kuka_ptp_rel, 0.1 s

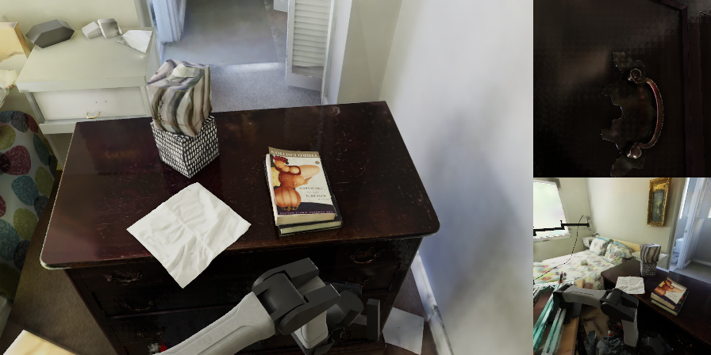R joints -34 176 90 54 -28 57, 496 -197 -207, 88 -3 -47, -46 -27 -84, 58. Camera -102 -276 860, 62 26 -74, 39 -92 0

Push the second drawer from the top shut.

PTP_REL {A1 -0.92, A2 -0.59, A3 -0.65, A4 0.04, A5 -0.99, A6 -0.24}
GRIP(59.5)
